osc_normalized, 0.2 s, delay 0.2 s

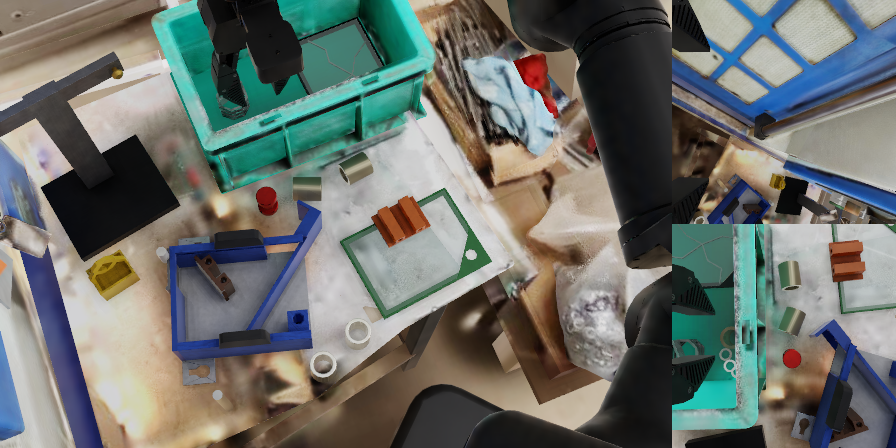R 505 -387 151, -6 3 -100, 64 76 -1, 39. L 265 227 540, 56 -11 -82, -18 -98 1, 108. Camera 178 19 1032, 16 -31 -94, -88 -47 0

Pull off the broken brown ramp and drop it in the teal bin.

[-0.047, 0.173, 0.002, 0.010, 0.006, 0.076, 0.26, 0.000, 0.000, 0.000, 0.000, 0.000, 0.000, -1.00]
